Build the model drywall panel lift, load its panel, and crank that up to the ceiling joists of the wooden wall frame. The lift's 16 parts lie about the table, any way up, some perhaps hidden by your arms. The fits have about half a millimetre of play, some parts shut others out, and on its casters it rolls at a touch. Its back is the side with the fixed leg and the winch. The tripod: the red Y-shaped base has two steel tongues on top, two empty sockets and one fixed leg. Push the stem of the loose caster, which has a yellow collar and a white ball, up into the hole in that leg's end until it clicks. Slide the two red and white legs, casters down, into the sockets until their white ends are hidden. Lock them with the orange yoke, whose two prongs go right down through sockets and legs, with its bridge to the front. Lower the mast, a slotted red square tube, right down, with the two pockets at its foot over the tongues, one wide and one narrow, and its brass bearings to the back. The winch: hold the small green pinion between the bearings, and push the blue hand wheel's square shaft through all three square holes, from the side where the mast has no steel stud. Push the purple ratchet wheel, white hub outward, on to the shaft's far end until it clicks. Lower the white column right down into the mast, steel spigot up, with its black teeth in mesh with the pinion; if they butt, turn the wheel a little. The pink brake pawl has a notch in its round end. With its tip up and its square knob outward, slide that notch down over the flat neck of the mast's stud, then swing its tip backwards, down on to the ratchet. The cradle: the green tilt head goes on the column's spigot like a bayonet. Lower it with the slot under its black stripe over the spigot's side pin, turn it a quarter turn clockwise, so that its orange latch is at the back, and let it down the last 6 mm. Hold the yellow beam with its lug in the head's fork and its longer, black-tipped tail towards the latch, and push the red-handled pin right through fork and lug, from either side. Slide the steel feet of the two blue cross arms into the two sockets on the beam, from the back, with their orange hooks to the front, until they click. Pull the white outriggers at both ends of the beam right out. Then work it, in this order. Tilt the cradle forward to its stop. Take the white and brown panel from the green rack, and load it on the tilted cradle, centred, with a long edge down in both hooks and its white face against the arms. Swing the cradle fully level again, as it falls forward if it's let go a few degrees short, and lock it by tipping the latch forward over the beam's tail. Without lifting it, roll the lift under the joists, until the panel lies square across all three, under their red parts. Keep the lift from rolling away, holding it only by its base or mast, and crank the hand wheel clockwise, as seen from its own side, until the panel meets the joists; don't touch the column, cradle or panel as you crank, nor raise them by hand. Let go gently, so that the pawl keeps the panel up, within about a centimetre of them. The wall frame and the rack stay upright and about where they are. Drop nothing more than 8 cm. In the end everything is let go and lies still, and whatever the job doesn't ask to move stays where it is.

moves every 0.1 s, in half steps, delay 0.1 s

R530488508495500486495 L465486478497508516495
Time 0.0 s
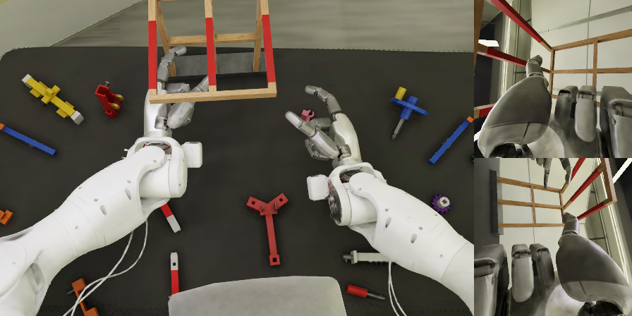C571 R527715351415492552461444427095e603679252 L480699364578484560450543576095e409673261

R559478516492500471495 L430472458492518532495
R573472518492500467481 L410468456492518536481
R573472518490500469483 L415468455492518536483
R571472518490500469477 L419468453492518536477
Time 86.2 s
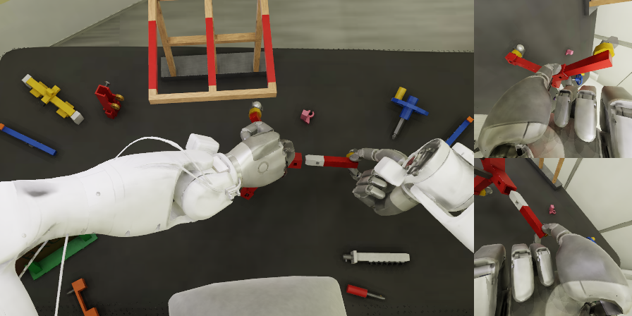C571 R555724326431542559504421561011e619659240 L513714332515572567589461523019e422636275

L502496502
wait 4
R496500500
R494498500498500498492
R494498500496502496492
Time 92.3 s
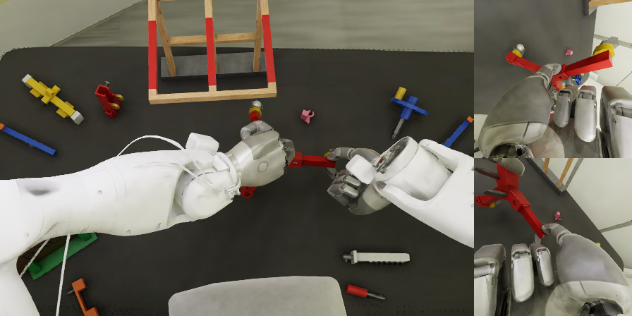C571 R544723326434545560504422563011e611638254 L513714333515572568589460523019e423635276

hold
R500500500500500500518
R500500500500500500518
R498500500500500500512
hold
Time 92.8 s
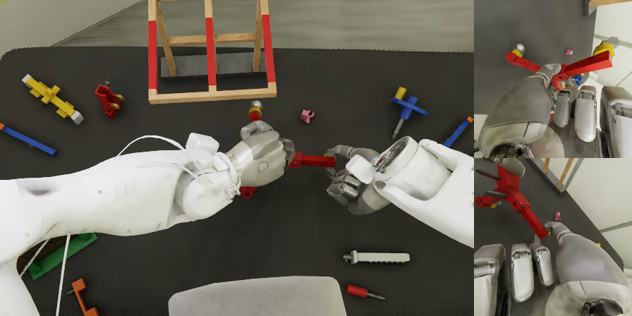C571 R543723326433544560504422563022e611638254 L513714333515572568589460523019e423635276

hold
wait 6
R517490485 L498500498498498500490
R534478472 L496500498496494498490
R534480476500498500500 L488500493486486493490
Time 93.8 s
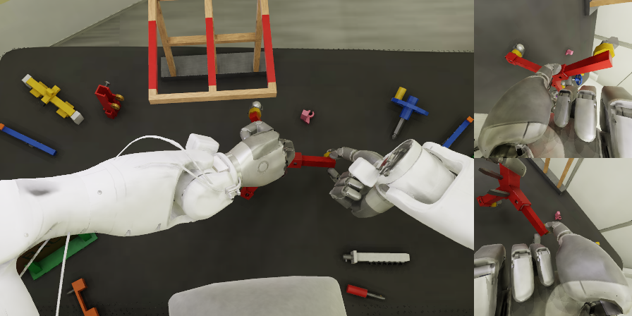C571 R546721324433545560504422563023e613637252 L513714332514573567588460524019e422635275

R527486482 L481500489479480489490e486492493
R517494487500498500500e505478488 L473502486471474484490e477496489
R506500492500496498500e494476502 L469502484465468482490
R496500492500496496500 L465512482461466484490
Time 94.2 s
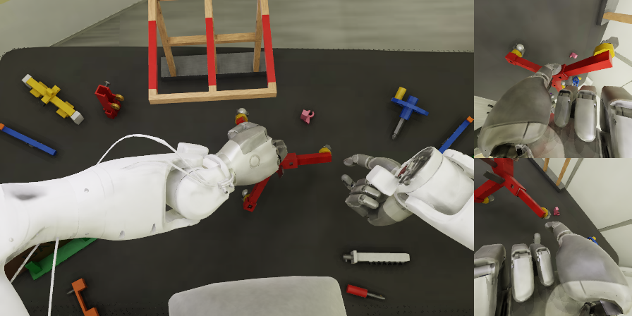C571 R551719320433545559503422563023e616634247 L509714331512581557580458542019e419635274

R493506488498496494500 L465516480461466484490
R489508485498498492500 L467524480461468484490
R487506485499498490500 L467532482459470483490
R487506487498496492500e483476515 L465542480459470483490
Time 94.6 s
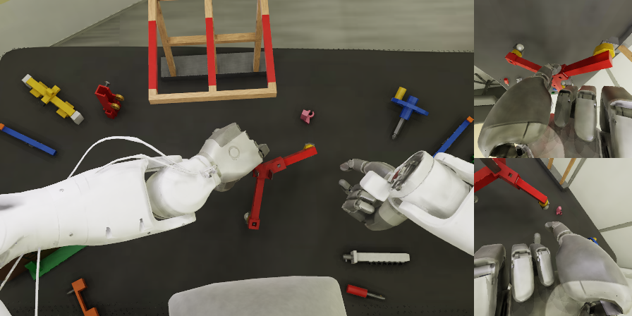C571 R549720318434549557497423563023e615632248 L501719326512595530558468575019e412639270

R489504489500496494500e481472515 L465548480459470483490
R493502490 L467556480459472483490
R495502490500500496500 L469562482461474484490
R498502492 L477562485471480488490
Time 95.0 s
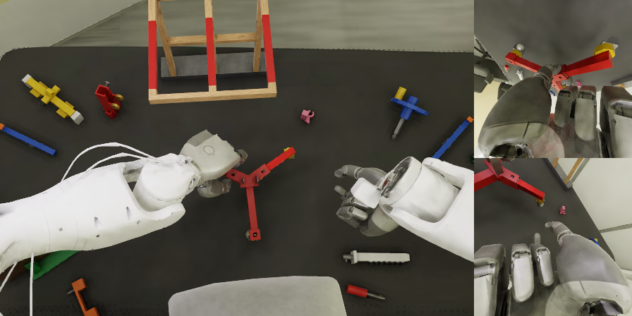C571 R547721315435551555493423563023e612629250 L493730322520598504536489593019e408645268

R500502494e488480507 L483560487479486491490
R500502496e488480507 L493534492488494495490
L500508498
hold
